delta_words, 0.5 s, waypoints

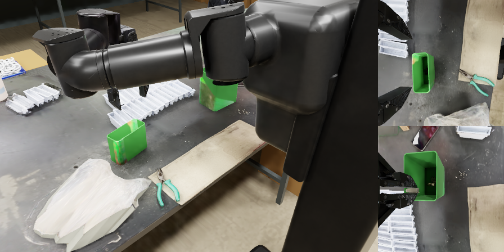R 104 521 1202, -8 100 4, -75 -3 -66, 11. L -196 547 884, 0 100 0, -64 0 -77, 103. Camera 740, 0 58 81, 100 0 0

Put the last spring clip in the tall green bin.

R right 17 down 125 away 20 tipaway 0 close 11 L right 0 tipaway 0 close 1
